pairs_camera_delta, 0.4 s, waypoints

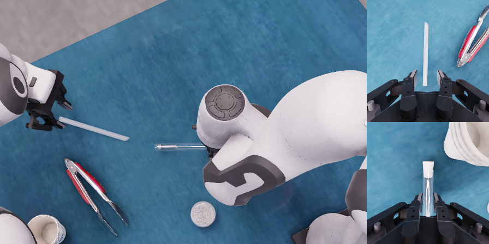R 70 56 1107, -1 28 96, 1 96 -28, 19. L -287 -17 1076, 32 37 87, -28 92 -29, 38. Camera 1112, 0 -28 -96

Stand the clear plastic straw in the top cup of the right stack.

R: position x=-4 y=-2 z=+10 rotation rx=+0.1 ry=+0.2 rz=-0.3 grip=-19 | L: position x=+2 y=-2 z=+11 rotation rx=+0.9 ry=+1.0 rz=+1.3 grip=+1
